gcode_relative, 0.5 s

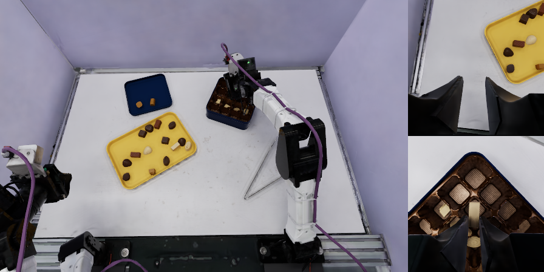R 574 -152 76, 66 27 -69, 39 -92 0, 14. L 197 358 211, 84 8 -54, 9 -100 0, 30. Camera 25 -43 803, 44 1 -90, -1 -100 -1

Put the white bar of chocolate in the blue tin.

T1 G91 G1 X-0.2 Y0.3 Z-0.2 A0.0 B0.1 C0.0 S9.4
T2 G91 G1 X0.0 Y0.0 Z0.0 A0.0 B0.0 C0.0 S30.7
